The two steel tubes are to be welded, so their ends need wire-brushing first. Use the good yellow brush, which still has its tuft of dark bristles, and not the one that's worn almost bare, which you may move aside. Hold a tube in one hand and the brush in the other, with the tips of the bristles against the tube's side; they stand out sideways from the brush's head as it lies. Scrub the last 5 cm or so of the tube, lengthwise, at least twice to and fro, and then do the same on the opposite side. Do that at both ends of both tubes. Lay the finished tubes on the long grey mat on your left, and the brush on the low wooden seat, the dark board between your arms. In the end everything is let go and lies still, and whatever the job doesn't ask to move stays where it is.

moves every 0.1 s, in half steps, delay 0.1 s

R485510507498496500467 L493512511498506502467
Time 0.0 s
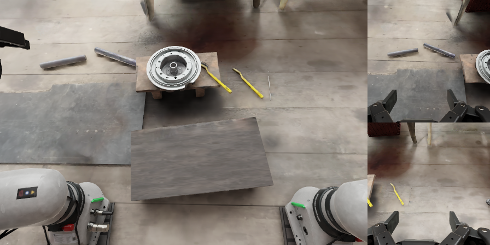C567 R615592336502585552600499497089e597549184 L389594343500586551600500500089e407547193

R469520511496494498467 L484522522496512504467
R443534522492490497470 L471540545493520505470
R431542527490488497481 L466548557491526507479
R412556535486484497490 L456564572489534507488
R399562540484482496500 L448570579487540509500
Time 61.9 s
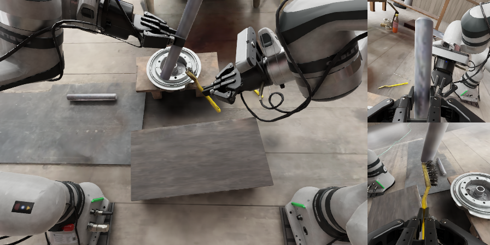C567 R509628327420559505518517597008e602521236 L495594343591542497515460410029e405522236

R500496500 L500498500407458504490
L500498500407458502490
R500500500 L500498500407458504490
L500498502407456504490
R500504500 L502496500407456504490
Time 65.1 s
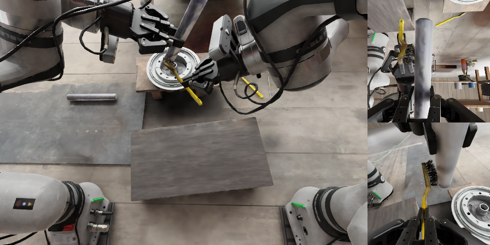C567 R494622331419558505518517597008e597520244 L495593343591542498502500600029e407522236

R493520509
R485538510
R479548512
R483542510
R487530511
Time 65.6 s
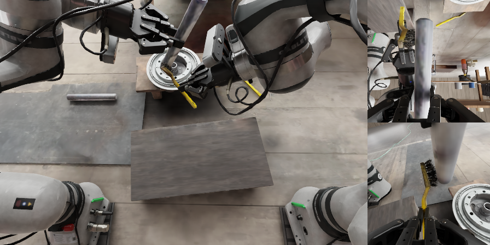C567 R491630332419559504518518597008e593520249 L495593342590542498503500600029e407522236

R501500508
R511480507
R522456504
R528442503 L498506500
R526450503 L498506500
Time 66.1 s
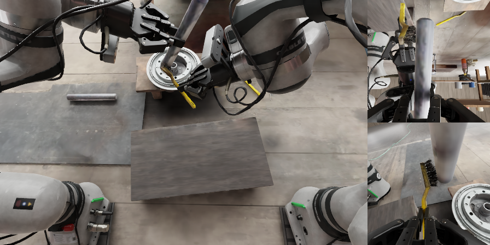C567 R492628332419559505518517597008e593520249 L496593342591542497503500600029e407522236

R520466504
R507496507
R497512508
R487534511
R481550512 L500496502
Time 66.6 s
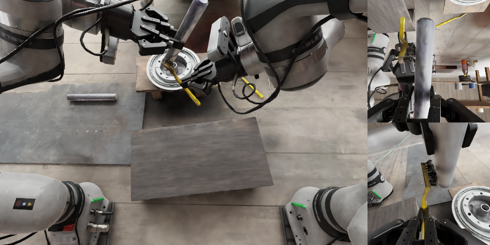C567 R493625331419558504518518597008e595520246 L495594342590543497503500600030e407522236

R483544512 L502494500
R487528511
R501498508
R510480505
R522458504
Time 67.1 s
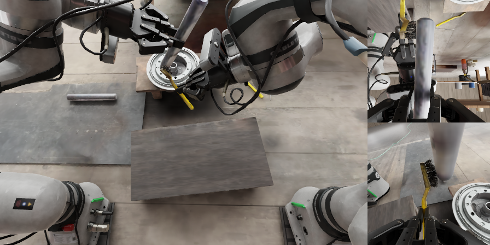C567 R490632332419559504518517597008e591521251 L495593342591542497503500600030e407522236

R528444501 L498504500
R526450501 L498504500
R520466502 L498504500
R505496507
R497514508
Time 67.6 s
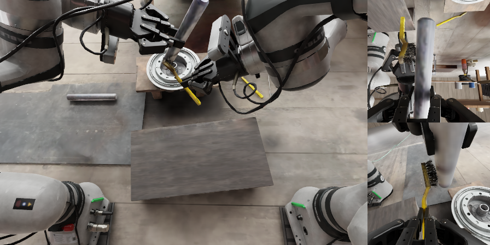C567 R494622331419559505518517597008e596520244 L495593342591542497503500600030e407522236

R487536511
R481550512 L502496500
R483542512 L502496502
R487528511 L502496502
R501496508
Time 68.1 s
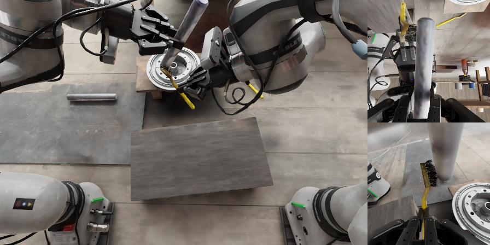C567 R490631332419559504518518597008e592521251 L495593342590543497503500600029e407522236

R510480505
R522458502
R528444501 L498504498
R526452501 L498504500
R520466502
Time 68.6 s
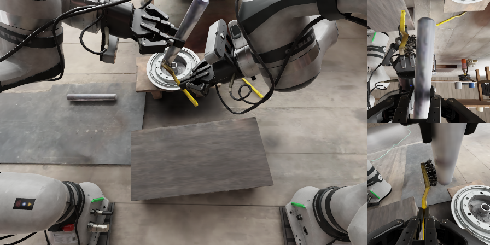C567 R493624332419559505518517597008e595520246 L495593342591542497503500600030e407522236

R512486503
R510494501
R506498499
R505498494
R504498496
